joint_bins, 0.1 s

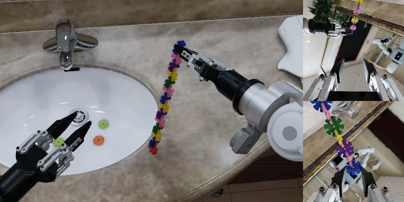R joints -6 25 -42 108 -62 -4 -7, 619 -141 276, 81 53 -24, -21 66 72, 31. L joints 22 -15 47 -123 104 27 0, 458 64 297, 71 -71 4, 67 65 -37, 44. Camera 82 -33 963, 52 -4 -85, -8 -100 0

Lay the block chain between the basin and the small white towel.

129 129 129 122 137 133 125 44 128 132 128 129 125 129 123 109
